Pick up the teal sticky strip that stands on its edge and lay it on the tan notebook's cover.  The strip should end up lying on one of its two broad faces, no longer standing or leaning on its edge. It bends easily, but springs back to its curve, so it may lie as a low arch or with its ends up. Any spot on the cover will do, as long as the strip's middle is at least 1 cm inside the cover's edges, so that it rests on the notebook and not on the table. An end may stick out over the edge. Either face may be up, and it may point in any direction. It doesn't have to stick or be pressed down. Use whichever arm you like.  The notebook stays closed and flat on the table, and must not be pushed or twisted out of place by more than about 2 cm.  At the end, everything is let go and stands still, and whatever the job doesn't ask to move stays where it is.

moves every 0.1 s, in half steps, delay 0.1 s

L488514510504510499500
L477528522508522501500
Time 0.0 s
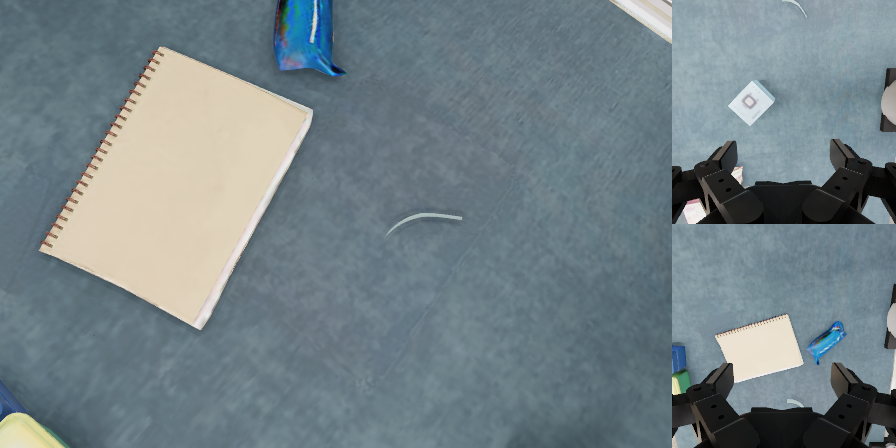C573 R466616346499600497568503573085e546534436 L557617264498600502568500574085e638533350

L458546537516536500500
L446562548520544499500
L455556537517534499500
L451560535518536500500
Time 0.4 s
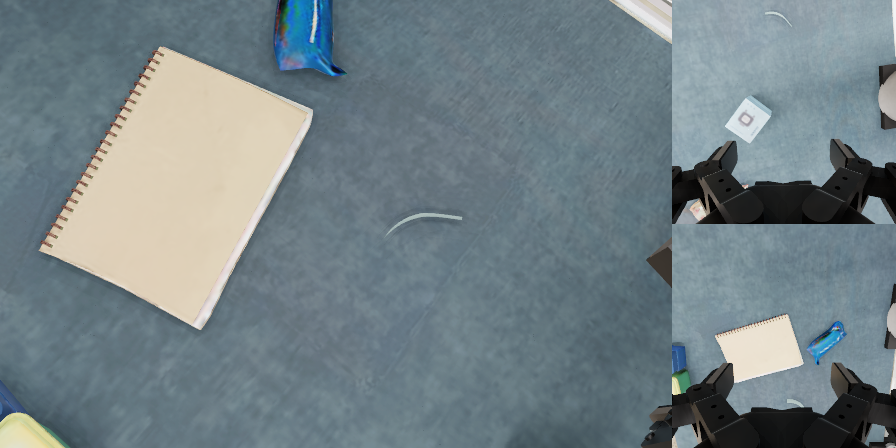C573 R466616346499600497568503573085e546534436 L553621269500600507578496562085e637531346

L446564535520540502500
L455548524515532503500
L449554527517536502500
L443556529520540502500
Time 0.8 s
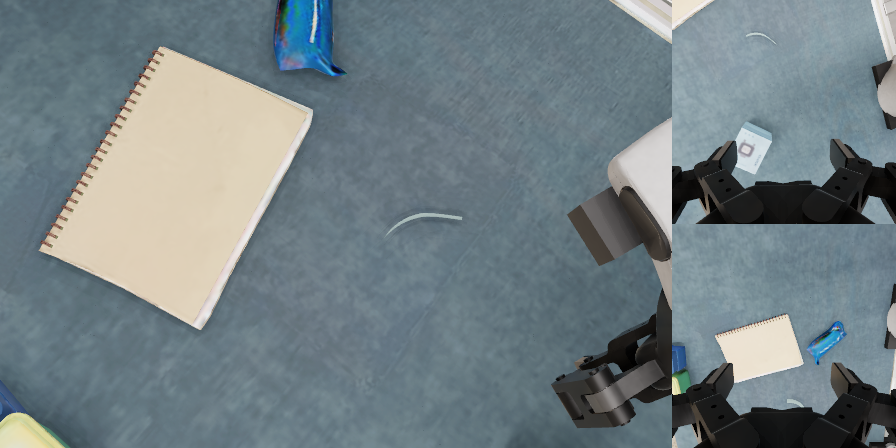C573 R466616346499600497568503573085e546534436 L547628275503599514588491547085e633529339

L451544523515532503500
L445552525517536502500
L439558527520540502500
L450546521517532502500
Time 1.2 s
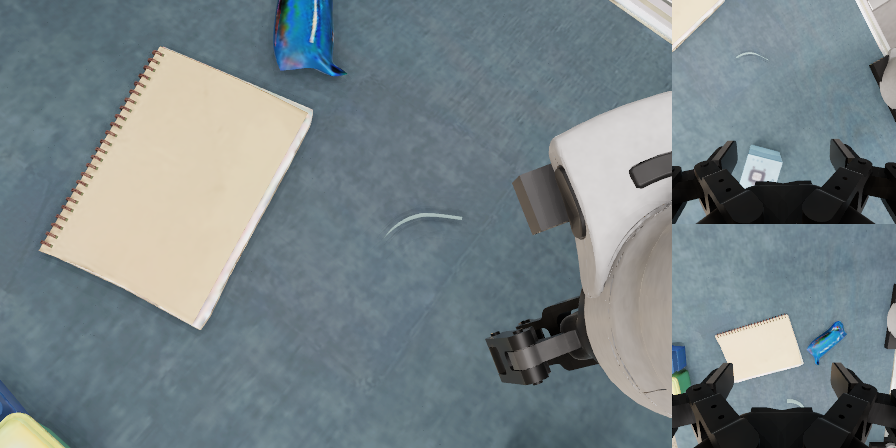C573 R466616346499600497568503573085e546534436 L541635279506598520595488530085e627526333

L445554522518534500500
L440560524518540500500
L450548518515532503500
L444556523517534502500
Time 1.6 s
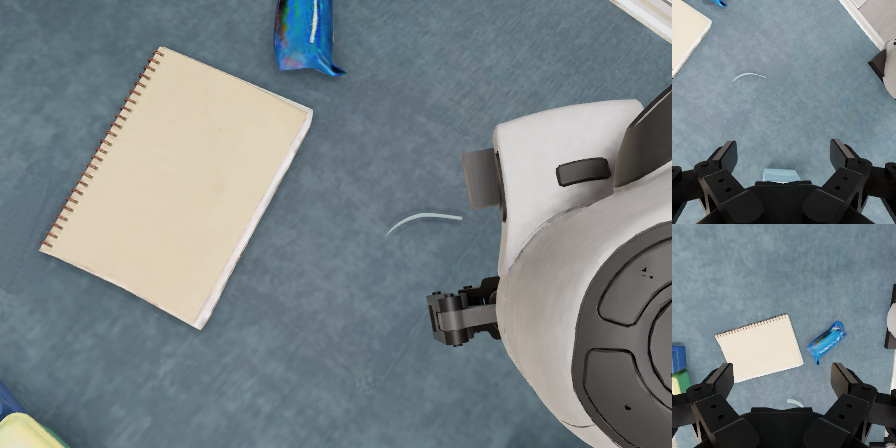C573 R466616346499600497568503573085e546534436 L535641284510596526598486512085e618525326

L441562526518540500500
L450550518516532500500
L444560523516536500500
L439566527518540500500
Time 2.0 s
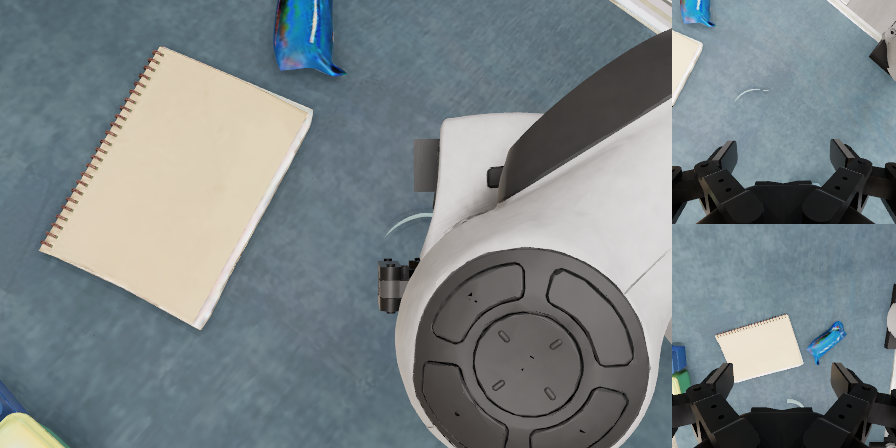C573 R466616346499600497568503573085e546534436 L529647288516594531599486493085e608525321

L450554521517532502500
L446564526518534500500
L443570529518540500500
L454556523516532500500
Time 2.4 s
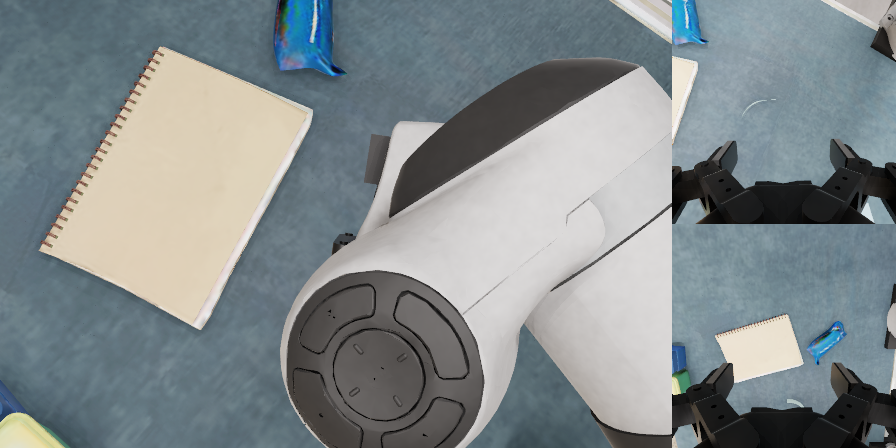C573 R466616346499600497568503573085e546534436 L524654291521592534596487475085e597527316

L451566528517534499500
L450572531520540499500
L459558526516532500500
L460568530520536499500
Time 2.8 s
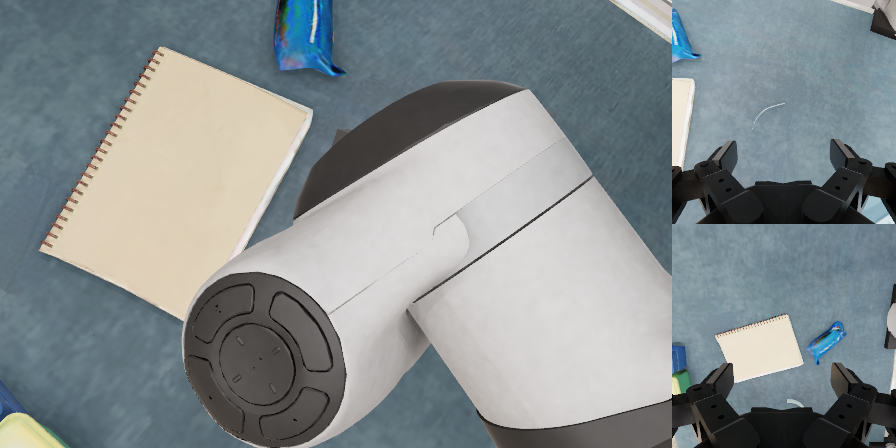C573 R466616346499600497568503573085e546534436 L518662295528589535590489458085e586531312

L463576534520540499500
L471560527517532499500
L477566529517532499500
L483566527516534497500
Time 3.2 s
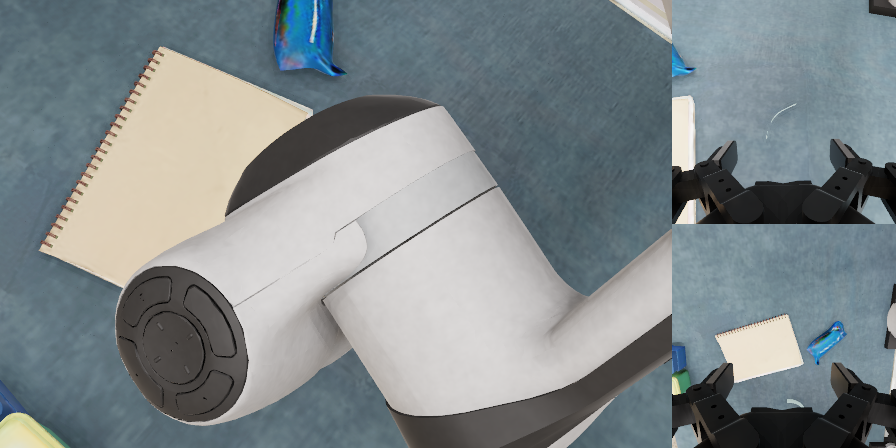C573 R466616346499600497568503573085e546534436 L514671299534587537582493443085e576536309

L486562524516534497500
L494560521513530497500
L498554517510524497500
L503546513509520498500
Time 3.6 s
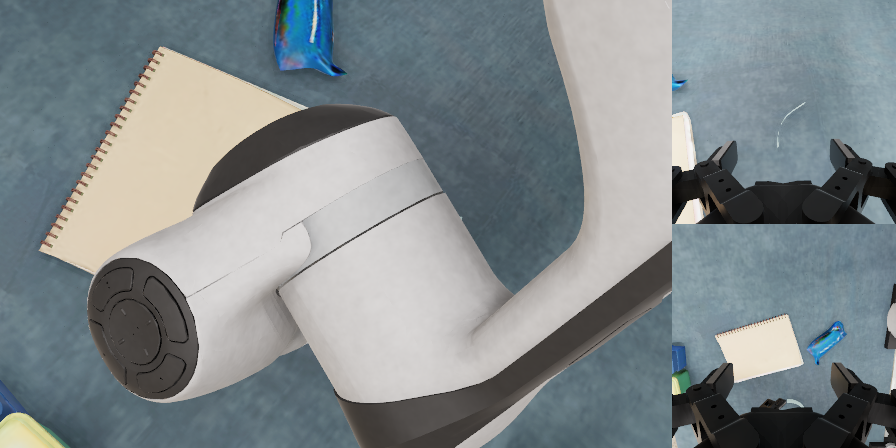C573 R466616346499600497568503573085e546534436 L513678303539584537573497431085e569540307

L502538509507516499500
L501532507506514501500
L499530506503512500500
L499530506503512500500
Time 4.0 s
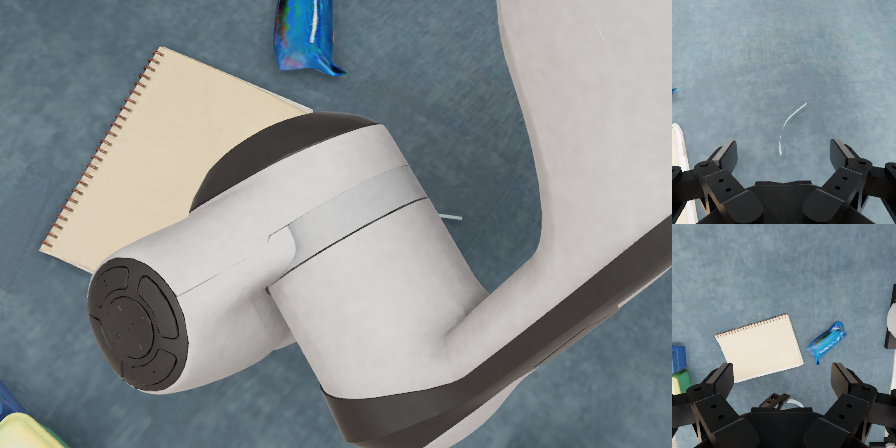C573 R466616346499600497568503573085e546534436 L514682305542582538568499427085e566543306

L499532506503512500500
L499532506501510502500
L498528504501508502500
L497522503501506502500
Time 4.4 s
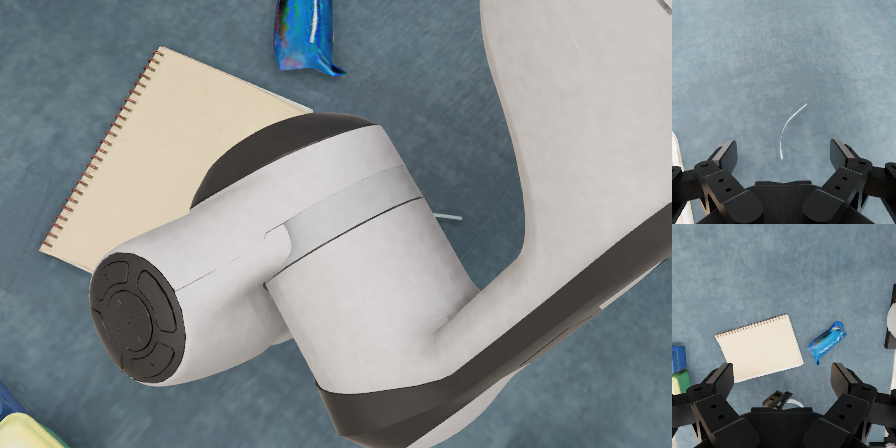C573 R466616346499600497568503573085e546534436 L515685306544582537566499425085e565544306

L496518501
L494514499
L494514499
L494514499
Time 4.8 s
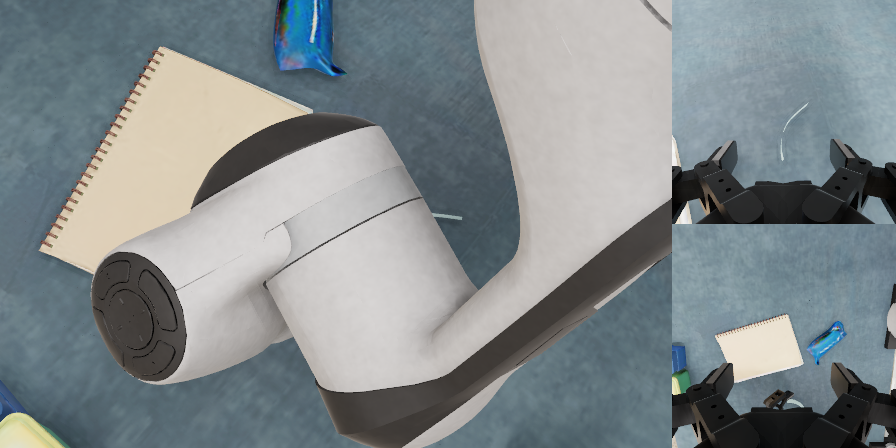C573 R466616346499600497568503573085e546534436 L515685306544582537565500424085e564545305

L496514498
L497512500
L499506498
hold
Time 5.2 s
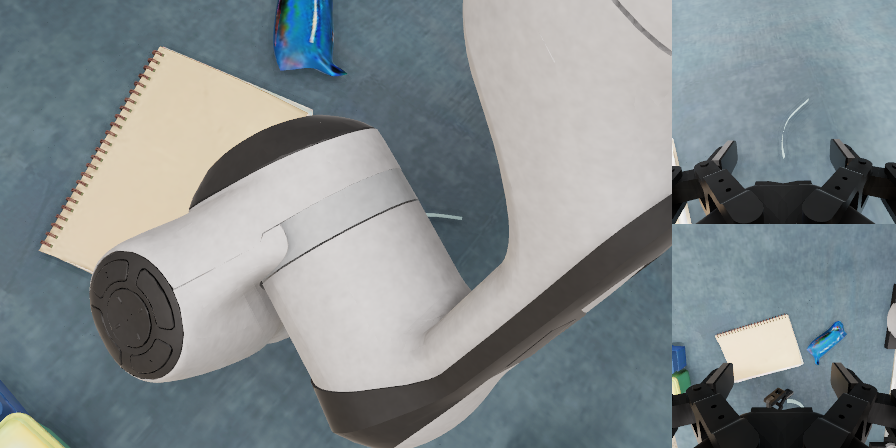C573 R466616346499600497568503573085e546534436 L514687306544582537564500423085e563545305

hold
hold
hold
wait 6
L503500503500498500460
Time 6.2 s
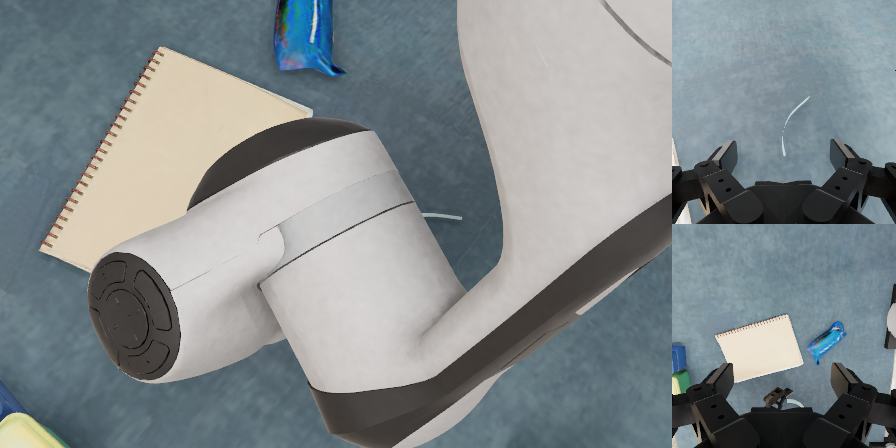C573 R466616346499600497568503573085e546534436 L514687306544582537564500423085e563546305

L501502504500496500460
L501502504500496500460
L501502504500496500460
L501502504500496500460
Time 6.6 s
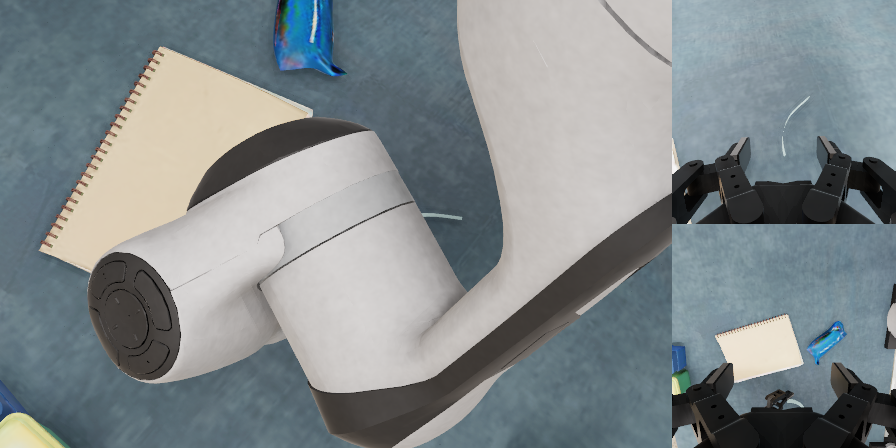C573 R466616346499600497568503573085e546534436 L514687306544582537564500423057e563546305

L501502504500496500460
L501502504500496500460
L501502504500496500469
L501502504500496500479
